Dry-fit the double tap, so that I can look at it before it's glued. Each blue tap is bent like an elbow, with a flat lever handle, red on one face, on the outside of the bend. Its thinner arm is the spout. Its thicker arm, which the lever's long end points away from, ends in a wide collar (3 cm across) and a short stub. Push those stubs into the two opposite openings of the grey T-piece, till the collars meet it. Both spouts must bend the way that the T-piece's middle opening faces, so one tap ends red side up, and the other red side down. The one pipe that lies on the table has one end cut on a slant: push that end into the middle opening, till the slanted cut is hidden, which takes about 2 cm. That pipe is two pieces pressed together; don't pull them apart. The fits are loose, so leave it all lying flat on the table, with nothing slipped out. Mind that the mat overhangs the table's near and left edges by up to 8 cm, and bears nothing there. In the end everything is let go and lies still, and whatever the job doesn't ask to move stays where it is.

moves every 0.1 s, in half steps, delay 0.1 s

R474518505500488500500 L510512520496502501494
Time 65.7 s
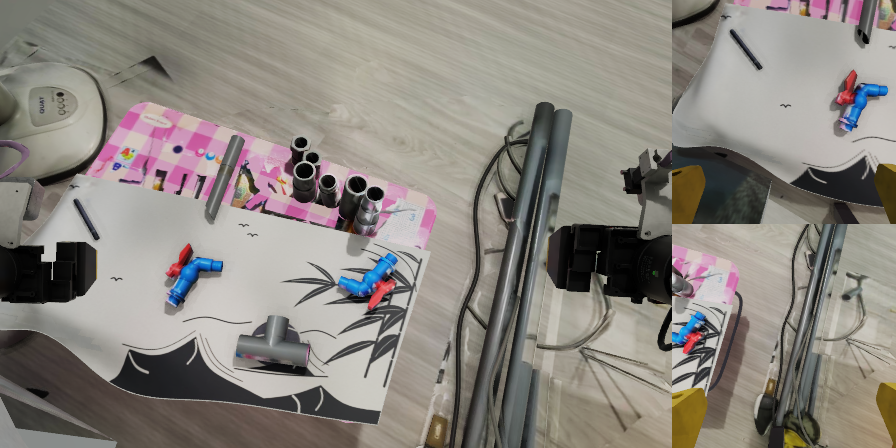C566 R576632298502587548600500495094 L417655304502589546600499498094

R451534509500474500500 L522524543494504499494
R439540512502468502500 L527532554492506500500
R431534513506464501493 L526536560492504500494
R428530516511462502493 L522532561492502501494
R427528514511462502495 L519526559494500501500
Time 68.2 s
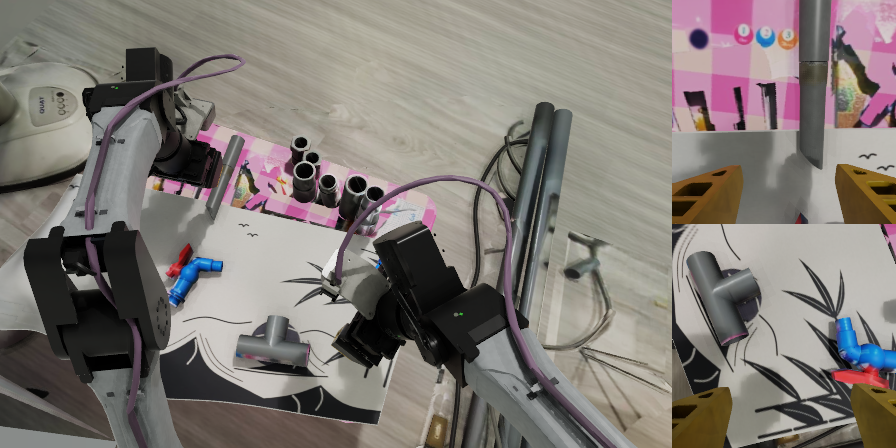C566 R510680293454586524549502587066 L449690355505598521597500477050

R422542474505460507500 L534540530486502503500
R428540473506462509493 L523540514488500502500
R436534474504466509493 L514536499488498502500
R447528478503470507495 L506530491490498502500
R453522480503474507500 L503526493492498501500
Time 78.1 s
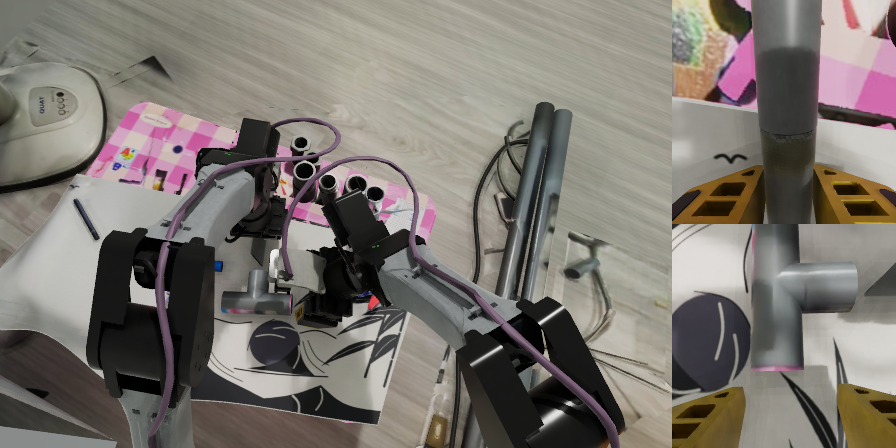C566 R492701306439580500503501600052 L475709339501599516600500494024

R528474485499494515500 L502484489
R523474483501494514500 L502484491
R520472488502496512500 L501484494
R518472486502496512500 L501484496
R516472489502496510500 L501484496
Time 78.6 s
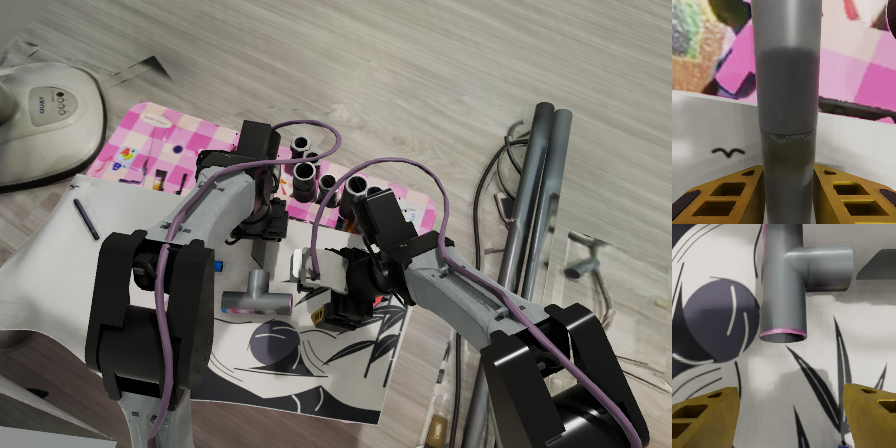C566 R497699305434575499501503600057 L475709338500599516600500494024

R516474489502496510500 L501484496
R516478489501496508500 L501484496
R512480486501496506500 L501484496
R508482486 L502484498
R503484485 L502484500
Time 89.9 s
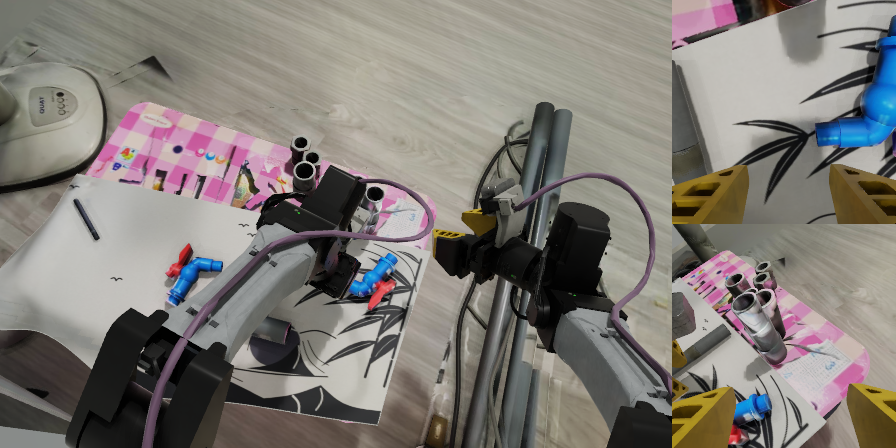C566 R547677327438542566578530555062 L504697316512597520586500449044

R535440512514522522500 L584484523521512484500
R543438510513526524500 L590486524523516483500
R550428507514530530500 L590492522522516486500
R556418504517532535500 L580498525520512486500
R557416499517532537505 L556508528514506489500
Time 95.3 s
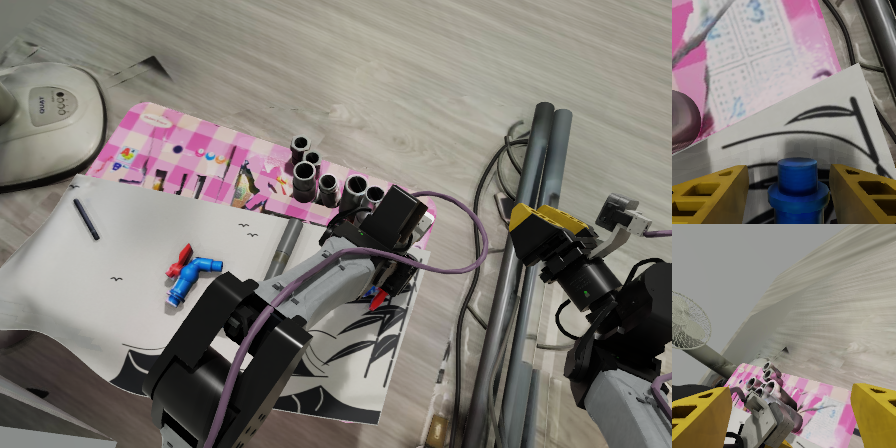C566 R568657324456508590572564529066 L528707324527591532578499438044

hold
hold
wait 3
L500504498
L502506498
L502506498500500500460
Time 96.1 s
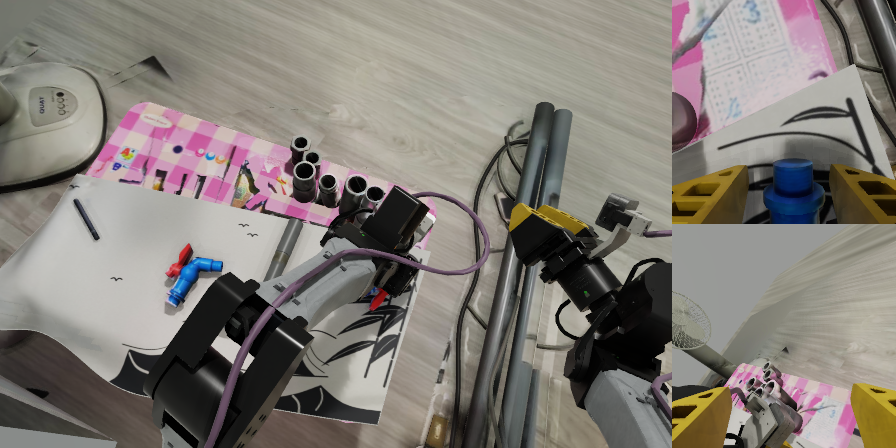C566 R568657324456508590572564529066 L529707324527591532578499438044

L500506498500500502460
L498504498500500502470
L497504496500500502470
L497504496498500502470
R481496496496492509500 L490478488498498500490
R459494487492484520500 L479450477
R450494485490482524500 L476438472
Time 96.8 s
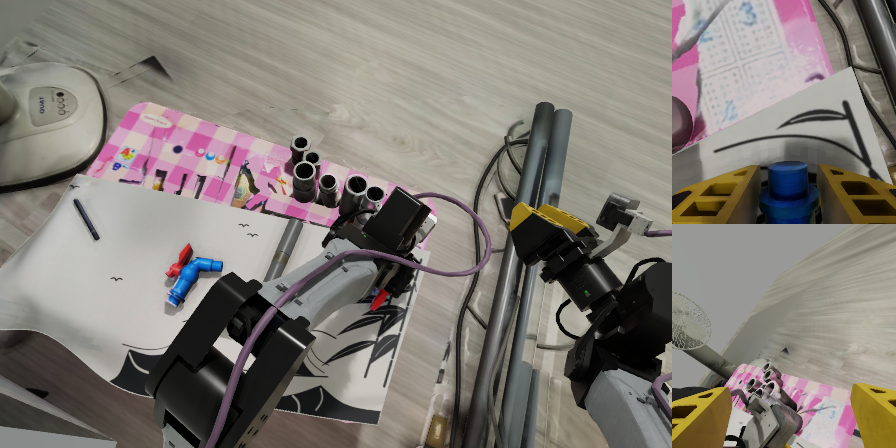C566 R568656324456508590571564529066 L529707324527591532578499438031

R432496476486474531500 L474420470495498487490
R421502470481468538500 L474416470491496475490
R411504460475464541500 L472426471485494464490
R408508454472460544500 L470436473480490457490
R409510450469460542500 L476440472477490452490
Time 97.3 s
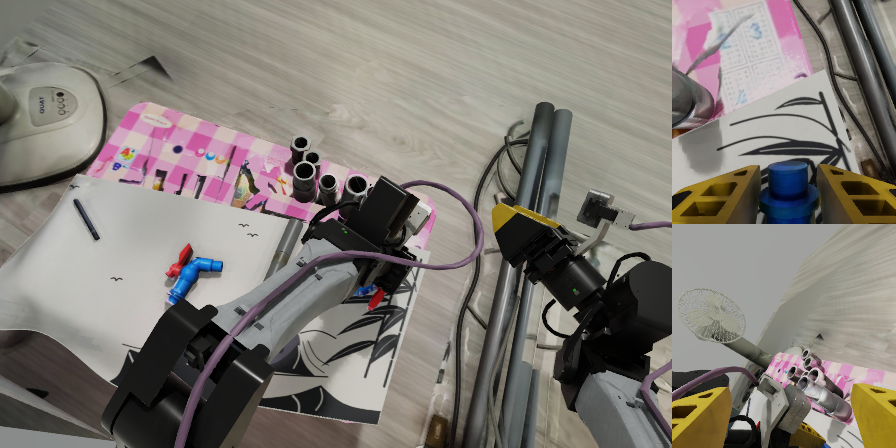C566 R557653321443504582554577534066 L526695321536588531579489440031

R413510447467460543500 L484438470476492448490
R414512443465458541500 L493432473479494445490
R415508441465458539500 L496426476481494443490
R417508438464458537500 L497424476482494440490
R421508436464458535500 L498422478482494440490
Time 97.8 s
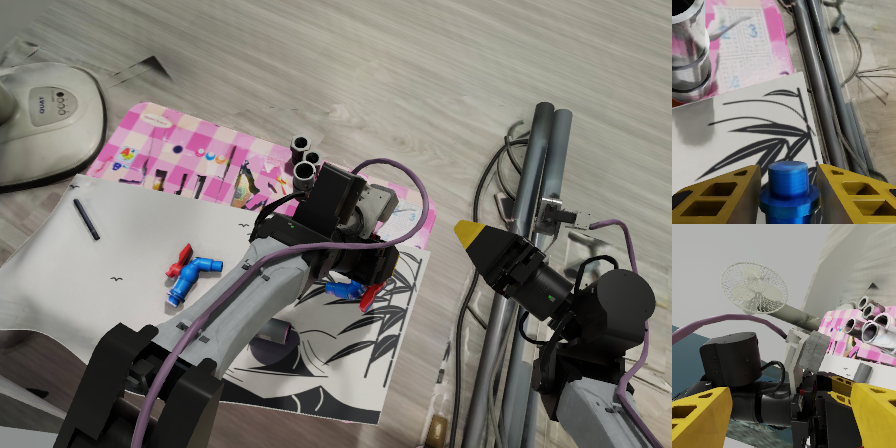C566 R542652314425500566527591531066 L522687318557579523576458451031

R424508433462458534500 L497420476482494440490
R426508433461458532500 L498418478484494440490
R428510432459458530500 L496416478486496438490
R430514432457458529500 L496416478486496438490
R452516450465470519500 L494412481486496438490
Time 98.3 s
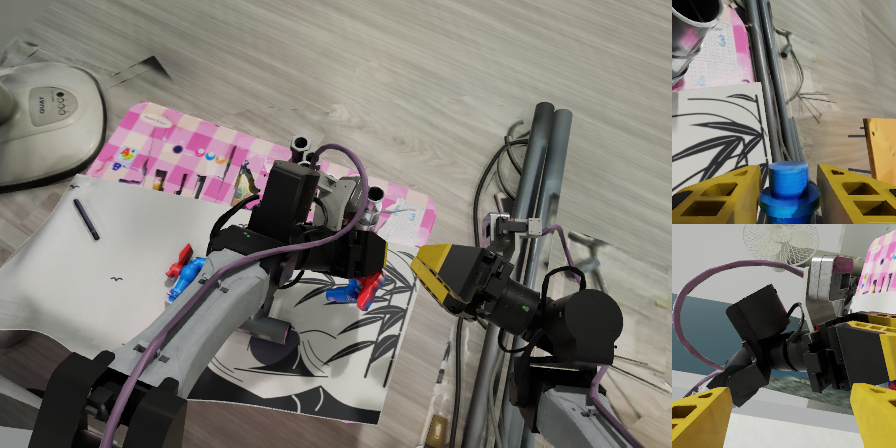C566 R527650303411494546502598518066 L520677316578559520562430464031

R474516468474480511500 L494410481486496439490
R490516481483490505500 L494408481488496439490
R493518487487494505500 L492406481490496439490
R494522489488496502500 L495424483495498454490
R494524491488496502500 L493424485498500458490
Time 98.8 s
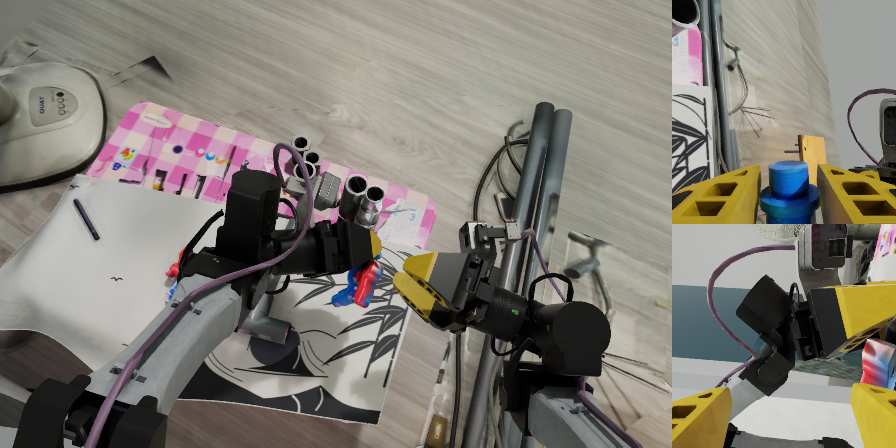C566 R524649299408491538495599510066 L518668314592534521538410479031

R494526491486496501500 L493424487498500460490
R494526491486496501500 L489430486499498462490
R494528491486496501500 L490440488503500471490
R494528491486496501500 L490442488505500475490
R494528491486496501500 L489444486506500477490
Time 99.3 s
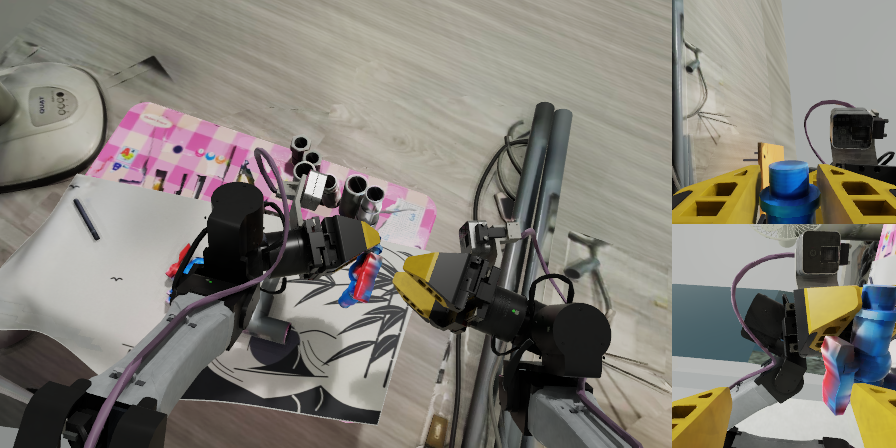C566 R524649299408491538495599511066 L518661314596517523521403487031

R494528491486496501500 L487450484504498477490
R494528491486496501500 L487452484504498477490
R495524493488496500500 L487450486506498477490
R495516497490496502500 L487454486506498480490
R498508498494498501500 L488462488508500486490
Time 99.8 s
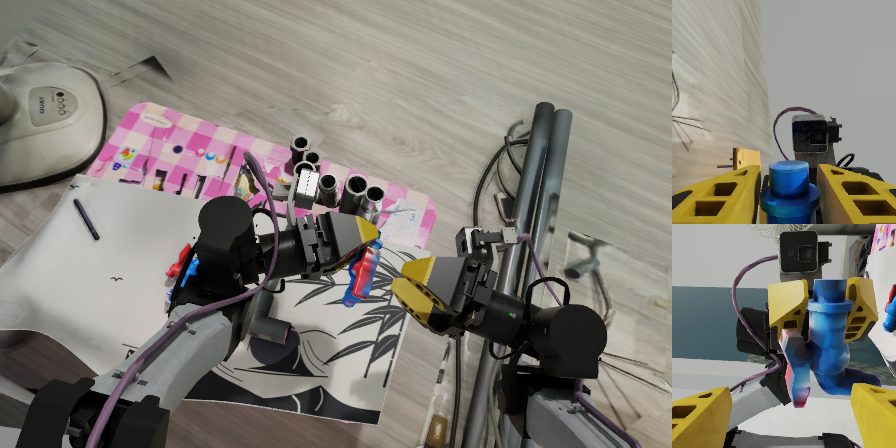C566 R523651298407492537494600507066 L517656313597506525509401491031

R498504498 L490474490507500493490
L490482492507500495490
L490486490507500497490
L490488490508500499490
L490492490506500499490
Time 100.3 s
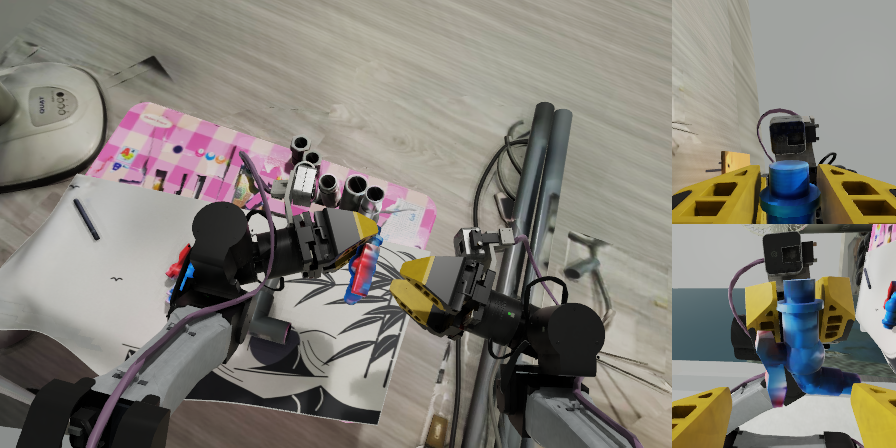C566 R523652298407493537494600505066 L517653313597502525504401490031

L490494490
L490494490
L490494490506500499490
L490494490506500499490
L490494490506500499490
L490494492506500499490
L490494492506500499490
L492492491506500499490
L495490493506500499490
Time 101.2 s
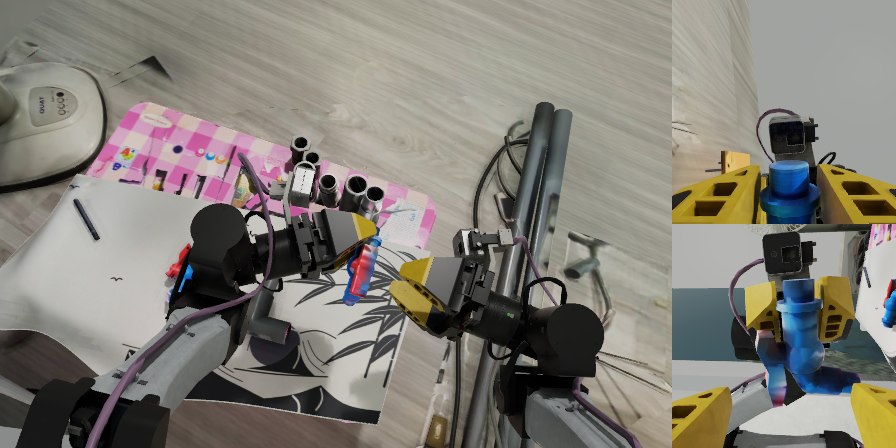C566 R523652298407493537494600504066 L517653313597502525504401490031

L495492493
L495492493
L495492493
L495492493
L495492493
L495492493
L495490495
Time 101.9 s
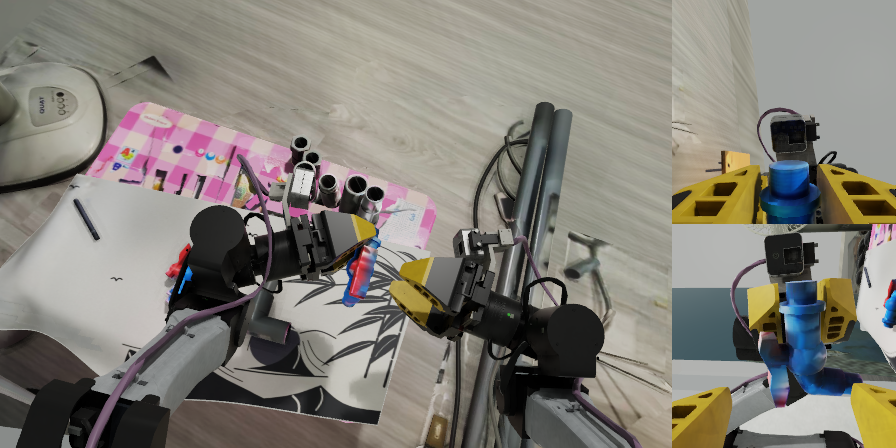C566 R523652298407493537494600504066 L516653313597501525504401490031

L497490496
L498494498
L500496498
L500496498
L500496498
L500496498
L500496498
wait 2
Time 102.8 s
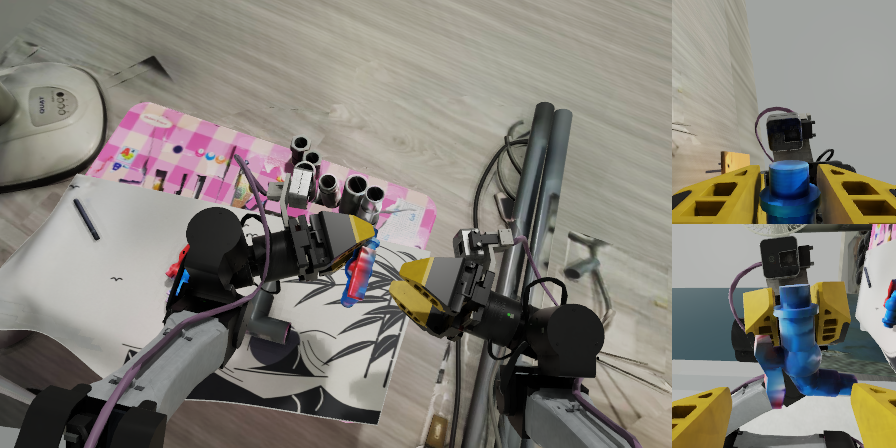C566 R523652298407493537494600504066 L516652312597501525504401488031

hold
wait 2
R481498508498500500508
R465496511496500499508
R458496516
R474492523
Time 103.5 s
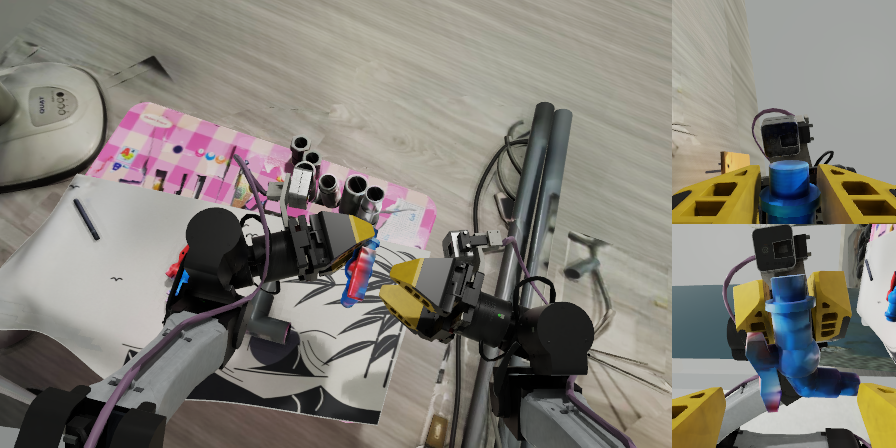C566 R519652297406493534493600502073 L516652312597501525504401488031

R481492530500508500500
R483494530502508500500
R483494526
R488496525
R488498525
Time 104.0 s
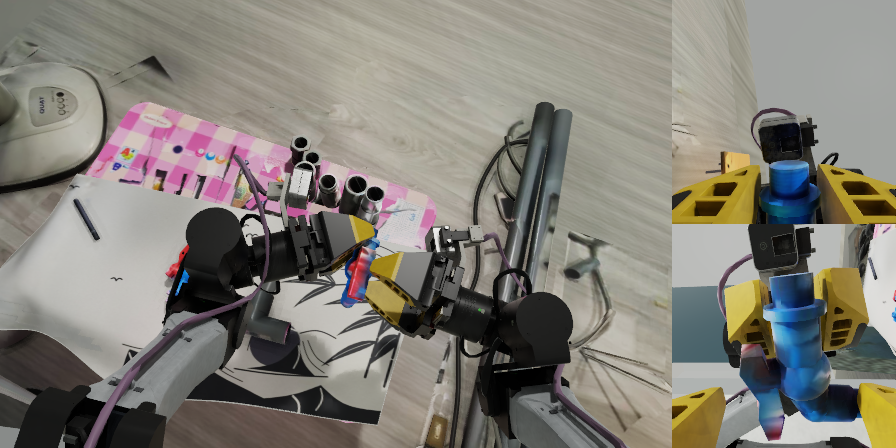C566 R514651298407493535493600501073 L516652312597501525504401488031

R486498525
R484498525
R486498525
R492498522
R496498519
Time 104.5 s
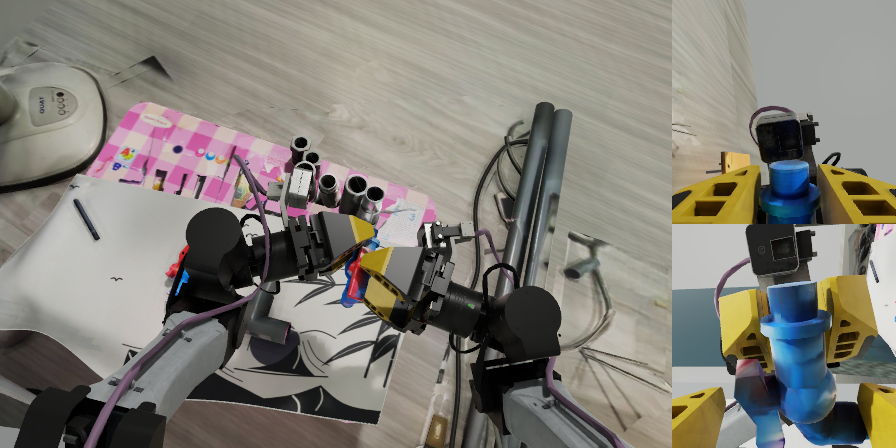C566 R511651300407493536493600501073 L516652312597501525504401488031

R497498517
R499498516
R499498515
R499498515
R499498515
R499498515
R499498515
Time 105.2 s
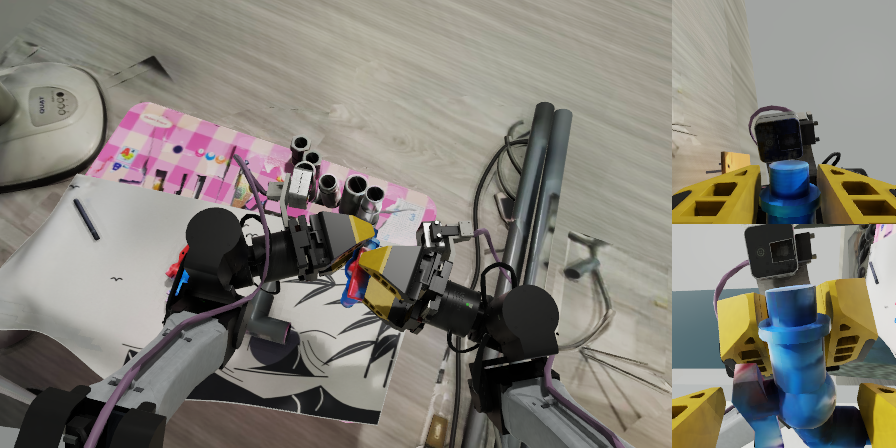C566 R511651300407493536493600501073 L516652312597501525504401488031

R498498513
R500500508
hold
hold
hold
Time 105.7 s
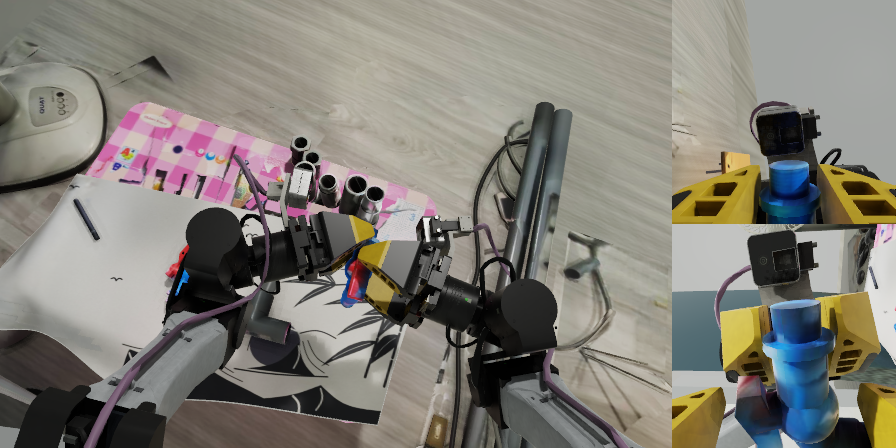C566 R511651302407494537494600502073 L516652312597501525504401488031

hold
R498500502
R496498503
R496498501500500500460
R498500500500500500460
R500500500500500500460
R500502500498500500460
R500502500498500500460
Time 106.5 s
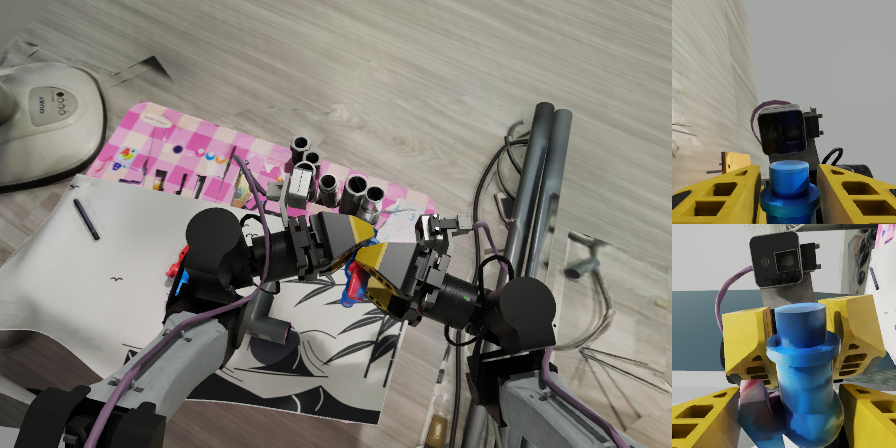C566 R511651302407493537494600503052 L516652312597501525504401488031

R500502500498500500460
L500498500500500500516
L500498500500500500516
L500498500500500500515
hold
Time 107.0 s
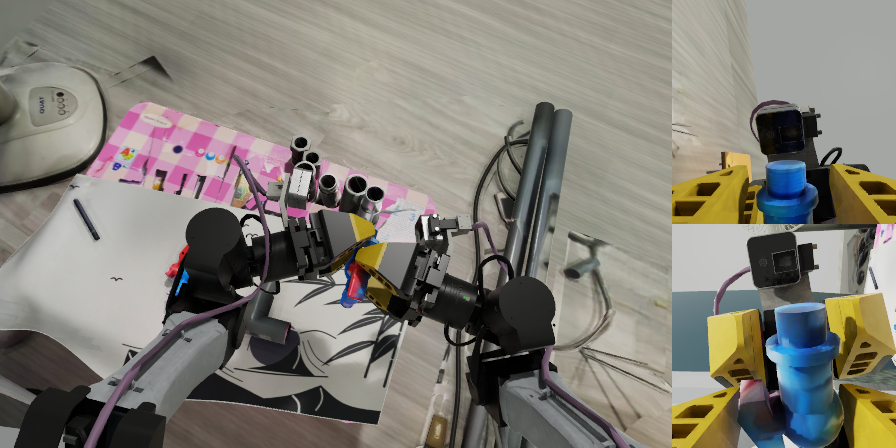C566 R511651302407494537494600502052 L516652312597501525504401487045

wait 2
L471500508
L441500513500500502500
L439500514
R513502495504498497490 L449510512500504512500
R525508491507498495490 L461518509502508522500
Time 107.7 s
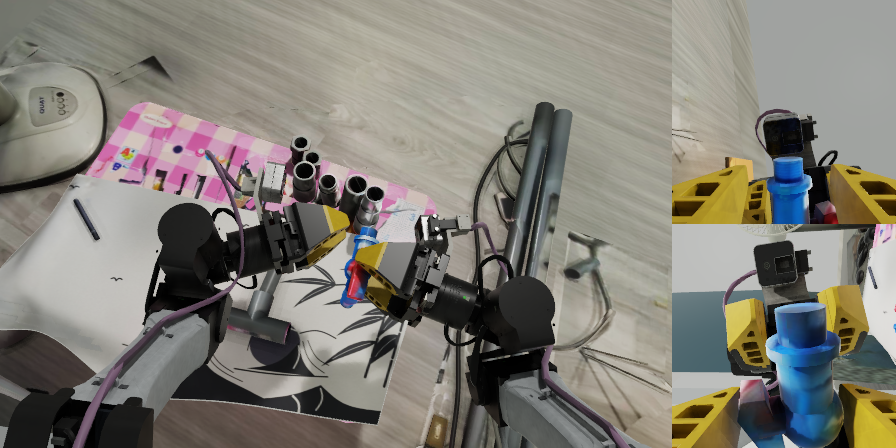C566 R511651302407494537494600502052 L507652315596501529505401487045

R516522489519494484490 L462526515502506530505
R502536487530490474490 L456540516500504535505
R484548483536486467490 L452560513495504540505
R479552484542484463490 L447576508491506547500
R475550484546482463490 L440588505489506551500
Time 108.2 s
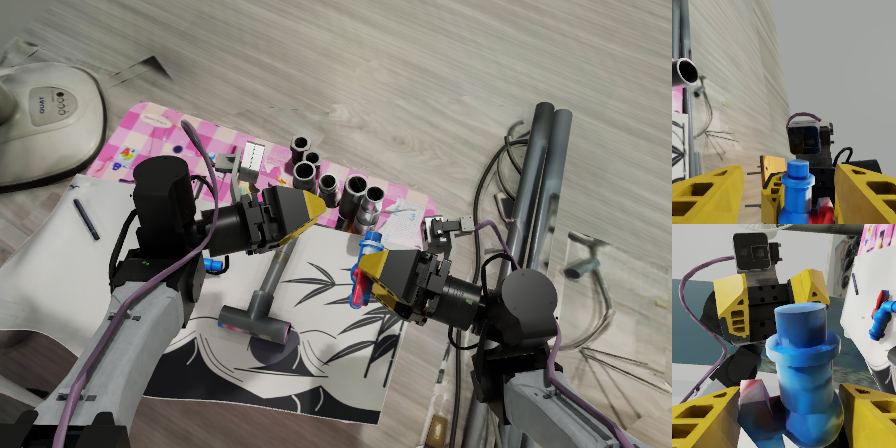C566 R512656302406500535505599512052 L499653321594517530523405479051

R475550486548482462490 L435600500484506556500
R477552486545482461490 L433604490483506558505
R479556486545482461490 L432598486485508560505
R479558488543482461490 L432590483485512560505
R481560487543482461490 L432586483485512560500
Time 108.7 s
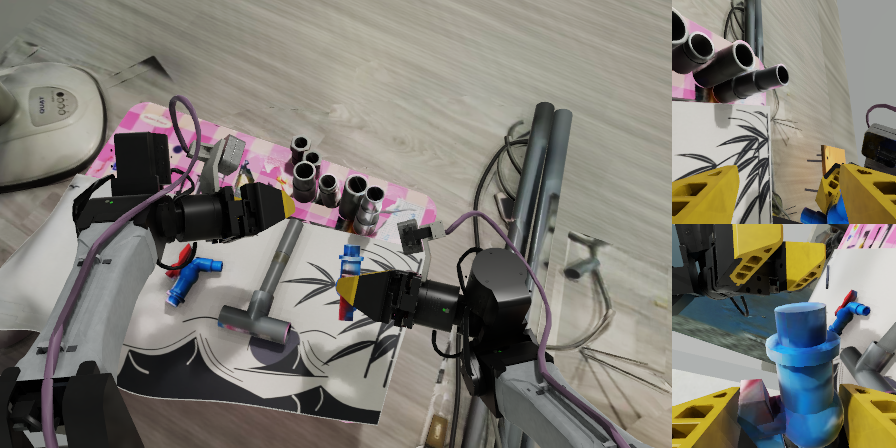C566 R507664300405514527524589539052 L487664325583547530553418479056

R481560487543482461490 L429582481485514560500
R483560487543482459490 L427580479483514558500
R485558485543480459490 L426576477483516558500
R485556487542480462490 L424572476481516559505
R487556484542480462490 L423570472480518557506
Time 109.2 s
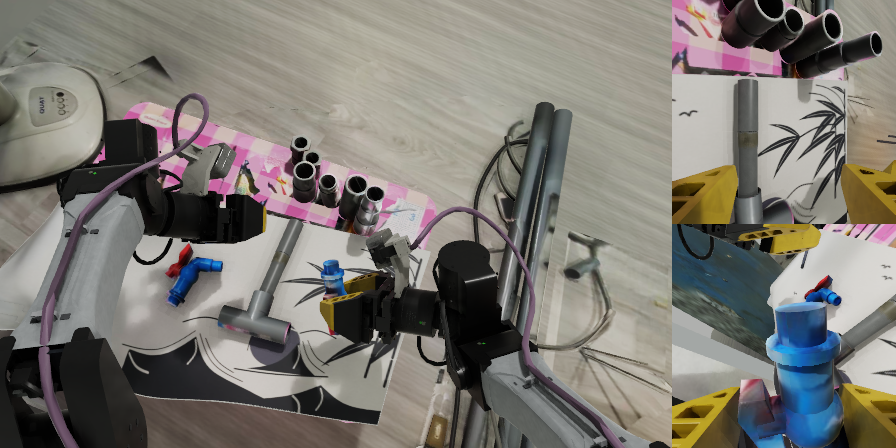C566 R502674297407530522537569562052 L474675326563574525578442476058

R487558484540478462490 L423568472480518557505
R489554484542478462490 L421566468478520557500
R489552486542478462490 L422562466476522555500
R489552486542476462490 L420556464476522555500
R489550486540476462490 L420554462476524554500
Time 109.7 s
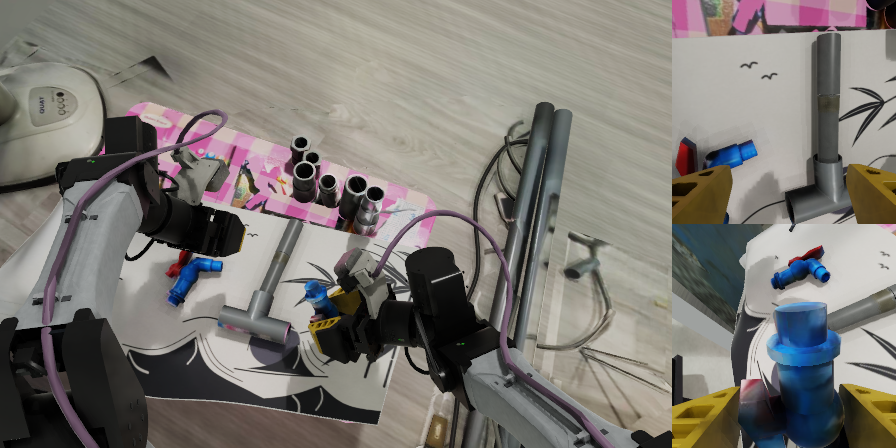C566 R499684294413546520541542581052 L461684324536592516590471468063

R497536493527482472490 L441542467477518539500
R499532492526484475490 L445538466476516535506
R499530492524484477490 L449534467475516531506
R494530489523482479490 L451532467477516529500
R496522491515486485490 L464528470479512520500
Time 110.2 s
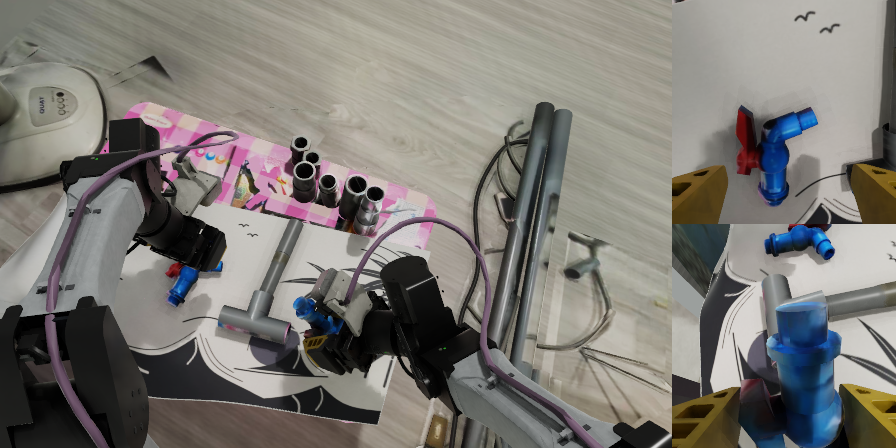C566 R497691292421557520537519591052 L451690322513599509591492459068

R499522492515488485490 L472526471481508516500
R498522490515488485490 L478528472480506514500
R496524489515486483490 L480530471480506512500
R498526488513486483490 L482534471480506510500
R500522490510488486490 L488532470479504506500
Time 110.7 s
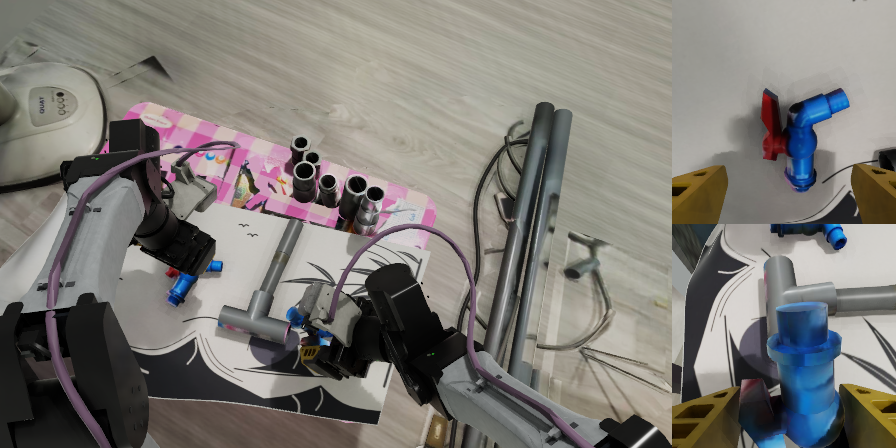C566 R496694291425562522532506594052 L446691321503600507589501455068

R501514494506492491490 L492536471480502504500
R501508494503494495490 L494540471482502501500
R501506494 L497542472482500501500
R501504494 L499538472482500499500
R501504494 L499530476484500499500
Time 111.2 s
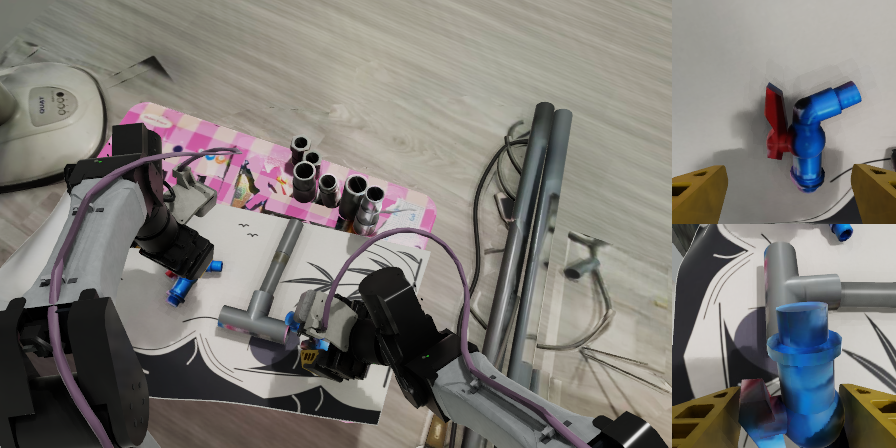C566 R496696291427565523530500595052 L445693320500600505589502454068

R500504492 L499528474484500499500
R500504492 L501526473484500499500
R500504492 L501526471484500499500
R500504492 L501526471484500499500
R500504492 L501526471482500499500
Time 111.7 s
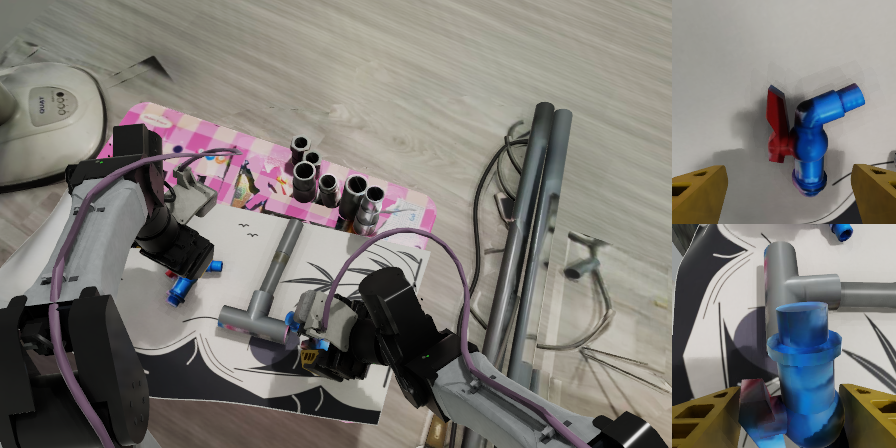C566 R496696291428565523530500595052 L445694320500600505588503454068

R500504492 L501524473484500499500
R500504492 L499522474484500499500
R499502494 L501522473484500499500
R499502494 L501522473484500499500
L501522473484500499500
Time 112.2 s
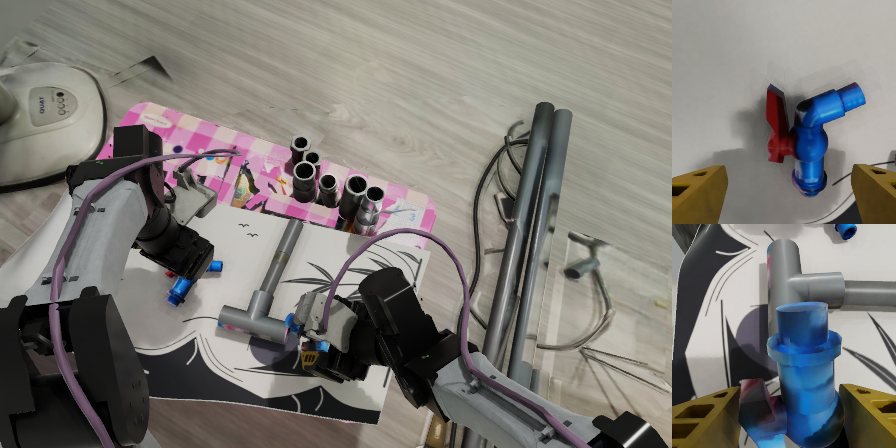C566 R496696290428565522529500596052 L445694320500600505588503453068

L501524473484500499500
L501522473484500499500
L501522475484500499500
L502520477485500499500
L502518477485500499500
